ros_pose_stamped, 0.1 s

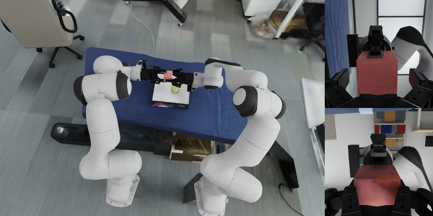R 590 54 221, 0 100 0, -100 0 1, 39. L 588 68 226, -1 -100 2, 0 2 100, 85. Camera -157 33 1197, 47 3 -88, 10 -99 2
right_pose: {position: {x: 0.5903, y: 0.0543, z: 0.2212}, orientation: {x: -0.498, y: 0.501, z: 0.502, w: 0.499}}
right_gripper: {position: 0.0391}
left_pose: {position: {x: 0.5883, y: 0.0679, z: 0.2257}, orientation: {x: 0.701, y: -0.004, z: -0.005, w: 0.713}}
left_gripper: {position: 0.0850}

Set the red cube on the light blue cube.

right_pose: {position: {x: 0.5902, y: 0.0543, z: 0.2212}, orientation: {x: -0.499, y: 0.501, z: 0.501, w: 0.499}}
right_gripper: {position: 0.0000}
left_pose: {position: {x: 0.5892, y: 0.0562, z: 0.2239}, orientation: {x: 0.707, y: -0.001, z: -0.001, w: 0.707}}
left_gripper: {position: 0.0450}
